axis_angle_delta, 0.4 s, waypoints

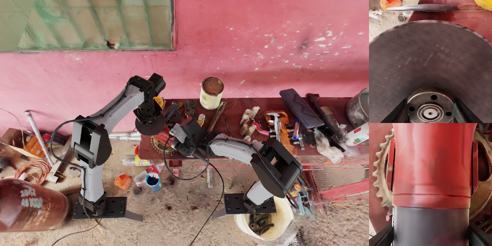R 257 -19 52, 30 49 -82, 85 -52 0, 56. L 346 109 111, 2 3 -100, 58 -82 -2, 38. Camera -90 -17 914, 46 -3 -89, -3 -100 2

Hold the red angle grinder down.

right position: 0.0 0.0 0.0; rotation: -0.90 0.34 0.26 0.1; gripper: 1.5
left position: 0.0 -0.3 1.6; rotation: -0.08 -0.02 1.00 14.1; gripper: 0.0
